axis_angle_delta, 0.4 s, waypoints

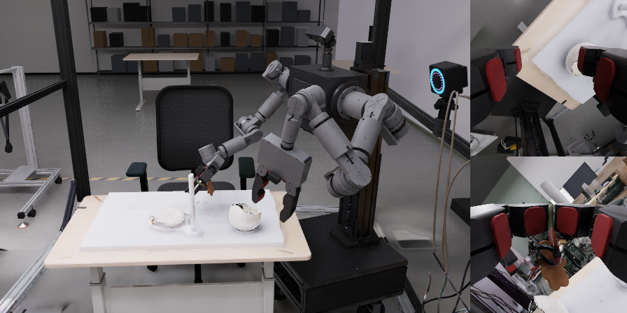R 563 44 208, 40 90 20, 67 -13 -73, 2. L 366 290 186, -1 -38 -92, 47 -82 33, 106. Camera 989 1614 912, -32 -88 -34, -94 34 0

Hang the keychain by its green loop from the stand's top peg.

right position: 0.6 0.2 -0.5; rotation: 0.32 -0.93 -0.16 0.3; gripper: 0.0
left position: -0.1 0.1 -0.2; rotation: -0.53 0.09 -0.84 0.3
